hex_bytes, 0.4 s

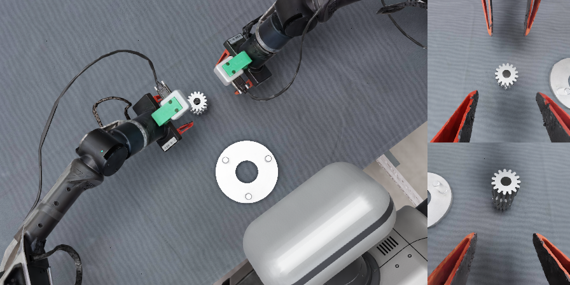R 36 1253 212, -52 76 -39, -61 -1 80, 58. L -71 1214 136, 52 76 40, 60 1 -80, 65. Camera 1344, 0 100 6, 100 0 0

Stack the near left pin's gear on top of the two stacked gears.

8008008008008008005A48078007FE800800800442
